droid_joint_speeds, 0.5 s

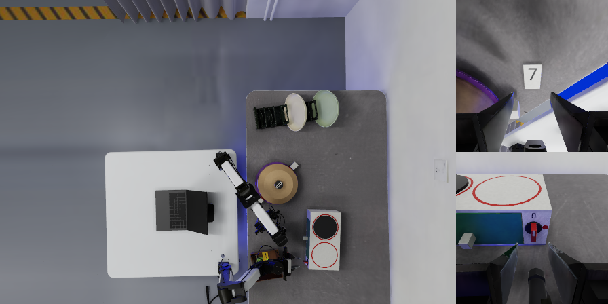R joints 14 88 25 38 14 7, 389 -254 73, 90 -5 -43, -5 -100 0, 39. L joints -54 132 115 -90 1 -8, 214 -11 61, -22 23 -95, -73 -68 0, 50. Camera 63 333 2005, -1 0 -100, 100 -2 -1

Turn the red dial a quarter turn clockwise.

[-0.07, 0.31, 0.19, 0.13, -0.06, -0.03, 0.59, 0.00, 0.07, -0.04, 0.07, 0.00, 0.00, 0.43]
